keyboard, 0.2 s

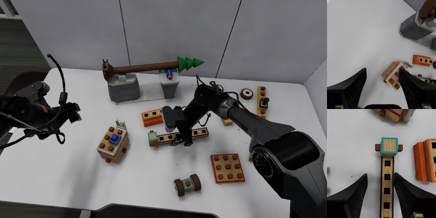R 30 636 329, -44 89 -12, -21 2 98, 49. L -281 507 307, 5 90 43, 87 -25 42, 64. Camera 697, 0 82 57, 100 0 0

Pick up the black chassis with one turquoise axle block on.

R> f5 w3 j1 L> a1 x1
